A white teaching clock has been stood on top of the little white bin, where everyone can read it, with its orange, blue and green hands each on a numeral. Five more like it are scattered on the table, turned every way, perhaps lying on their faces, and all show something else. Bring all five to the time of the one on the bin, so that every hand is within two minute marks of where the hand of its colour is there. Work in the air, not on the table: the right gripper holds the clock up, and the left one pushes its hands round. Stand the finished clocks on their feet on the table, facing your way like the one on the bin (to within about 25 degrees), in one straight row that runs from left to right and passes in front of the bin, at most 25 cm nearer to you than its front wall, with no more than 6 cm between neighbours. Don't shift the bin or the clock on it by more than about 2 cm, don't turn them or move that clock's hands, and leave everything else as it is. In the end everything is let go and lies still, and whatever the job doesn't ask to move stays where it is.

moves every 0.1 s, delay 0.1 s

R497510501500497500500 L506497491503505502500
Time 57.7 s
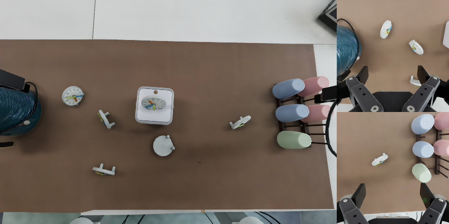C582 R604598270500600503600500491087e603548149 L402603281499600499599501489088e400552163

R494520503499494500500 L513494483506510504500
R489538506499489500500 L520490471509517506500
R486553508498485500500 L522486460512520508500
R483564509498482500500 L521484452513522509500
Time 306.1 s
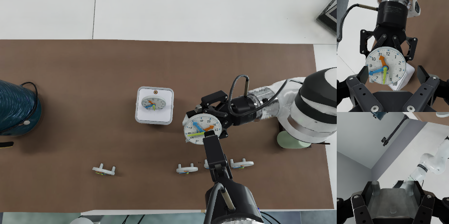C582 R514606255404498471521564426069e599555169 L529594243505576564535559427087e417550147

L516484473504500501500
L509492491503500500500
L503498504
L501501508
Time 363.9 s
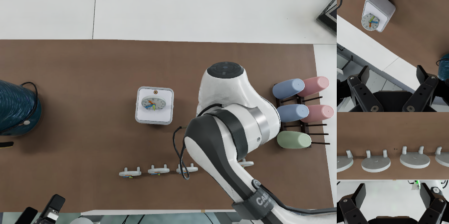C582 R534650234505584446600496504087e586558171 L446581222506574567417541462085e376569084

R575465493499498503500
R574466493499498503500
R573466493499498503500
R572466493499498503500
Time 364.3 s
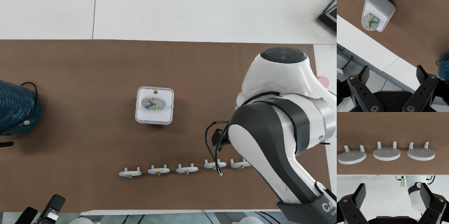C582 R559639237506584446600496504087e593554165 L446581222506574567417541462085e376569084

R571466493499498503500
R571465494499498503500
R570464496499498503500
R568463498499498503500
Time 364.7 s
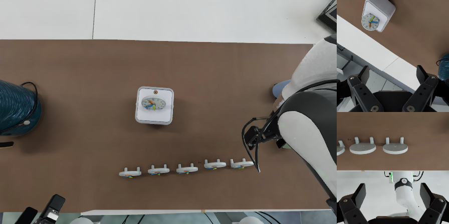C582 R581630238506584446600495504087e598552162 L446581222506574567417541462085e376569084

R567463499499498503500
R562465499499498504500
R556468499499498504500
R545473498498498504500
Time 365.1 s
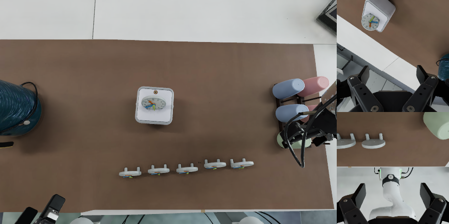C582 R599622240506584447600495504087e601552161 L446581222506574567417541462085e376569084

R536478498498498503500
R522486497498498503500
R511492497498498503500
R505496496497497503500
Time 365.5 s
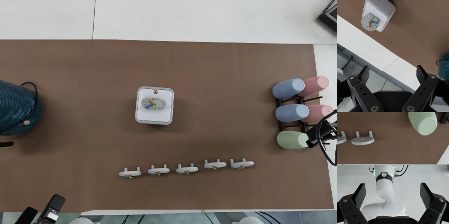C582 R612615241505585448600496503087e603552161 L446581222506574567417541462085e376569084

R503497496497497503500
R503498496497497503500
R503497496497498503500
R503497497498498502500
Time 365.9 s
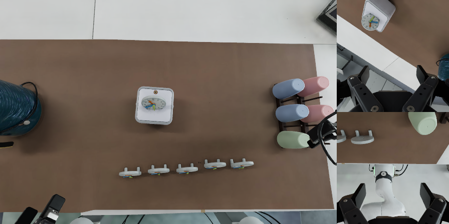C582 R612615240505585447600496504087e603552161 L446581222506574567417541462085e376569084

R502498498
hold
R498500499
R498500499
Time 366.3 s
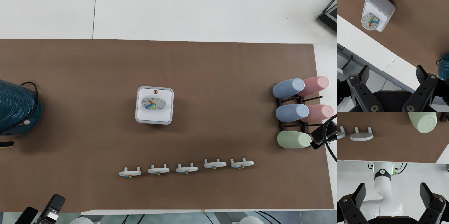C582 R613614240505584445600498506087e603552162 L446581222506574567417541462085e376569084

R498500499
hold
hold
hold
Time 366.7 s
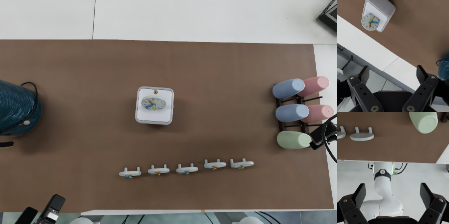C582 R613614240505584445600498506087e603552162 L446581222506574567417541462085e376569084

hold
hold
hold
hold
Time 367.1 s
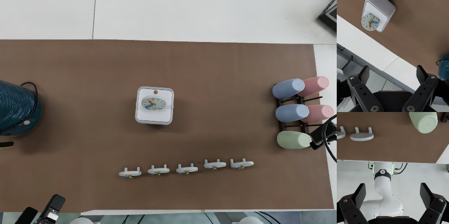C582 R613614240505584445600498506087e603552162 L446581222506574567417541462085e376569084

hold
hold
hold
hold
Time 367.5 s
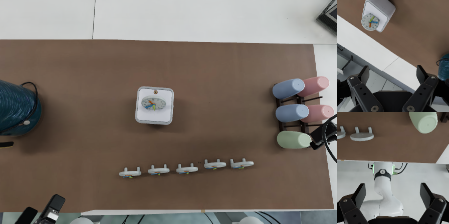C582 R613614240505584445600498506087e603552162 L446581222506574567417541462085e376569084

hold
hold
hold
hold
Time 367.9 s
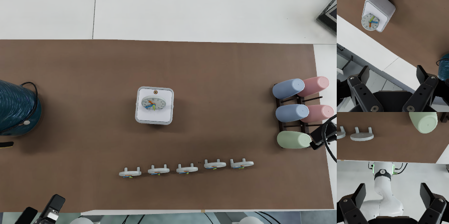C582 R613614240505584445600498506087e603552162 L446581222506574567417541462085e376569084

done
